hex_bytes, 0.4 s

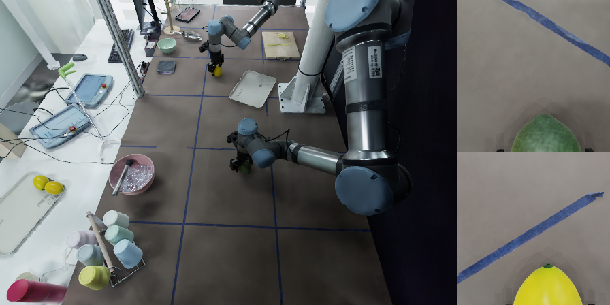R -83 995 1318, 0 100 0, 55 1 84, 76. L 70 993 587, 0 100 1, 87 0 50, 79. Camera 1017, 0 83 56, 100 0 0

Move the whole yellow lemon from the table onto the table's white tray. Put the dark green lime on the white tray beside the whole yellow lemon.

8028027CB7FC7F47FEC418057FE7D4800800800C4E
